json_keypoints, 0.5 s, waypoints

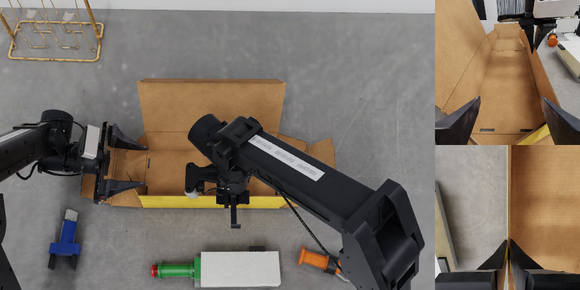R 287 -42 60, -3 0 -100, 100 0 -3, 3. L 347 146 78, 2 -95 -30, -100 -1 -4, 74. Camera 1 -3 853, 45 -1 -89, 1 -100 1
{"right": {"points": [290.7, -41.0, 180.2, 276.2, -41.5, 60.5, 298.8, -41.5, 59.9]}, "left": {"points": [344.1, 260.2, 114.1, 300.0, 145.1, 76.5, 394.1, 146.4, 80.0]}}

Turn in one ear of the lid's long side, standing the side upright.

{"right": {"points": [290.7, -40.9, 180.2, 277.4, -41.4, 60.5, 297.4, -41.4, 60.0]}, "left": {"points": [343.5, 261.2, 108.2, 298.3, 148.0, 65.8, 393.3, 149.1, 68.3]}}
